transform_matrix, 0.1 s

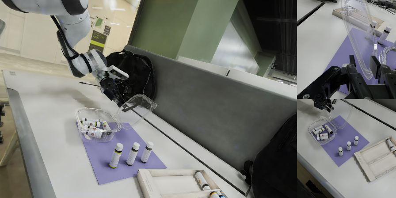R 601 198 101, 4 -94 -33, -97 -12 22, 30. Camera 127 -320 345, 76 61 -24, 65 -68 34
matrix: 0.249 -0.968 0.037 0.601 -0.309 -0.116 -0.944 0.198 0.918 0.224 -0.328 0.101; gripper: 0.030

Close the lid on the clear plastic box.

matrix: -0.007 -1.000 -0.009 0.587 -0.367 0.011 -0.930 0.205 0.930 -0.003 -0.367 0.112
